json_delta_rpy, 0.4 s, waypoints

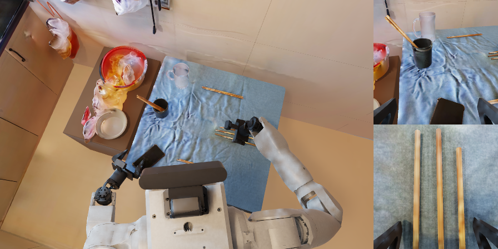R 437 -285 17, 11 32 -94, 94 -34 -1, 80. L 332 219 196, 78 -56 -28, -59 -81 0, 88. Camera 78 -6 1330, 32 -2 -95, -10 -99 -1

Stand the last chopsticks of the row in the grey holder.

{"right": {"position": {"x": -0.2, "y": 0.2, "z": -5.2}, "rotation": {"roll": -0.2, "pitch": -0.4, "yaw": 0.1}, "grip": 0.51}, "left": {"position": {"x": 2.1, "y": 0.1, "z": 1.6}, "rotation": {"roll": 0.4, "pitch": 0.3, "yaw": 0.1}, "grip": 1.00}}
